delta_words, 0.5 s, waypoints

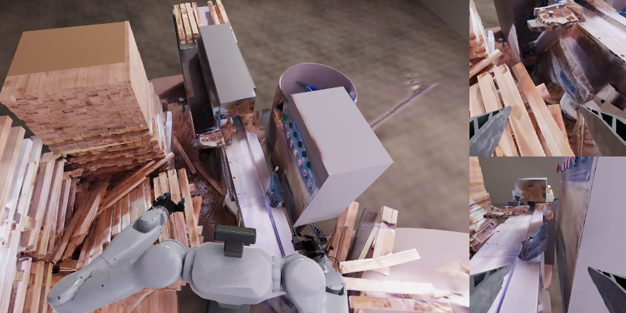R 320 1093 348, -20 26 94, 98 2 20, 78. L -250 1135 494, 20 63 75, 98 -6 -21, 71. Camera 1227, 2 84 54, 100 -2 0

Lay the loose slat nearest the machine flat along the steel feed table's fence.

L right 23 down 75 near 27 tipnear 7 ccw 20 tipright 8 close 18
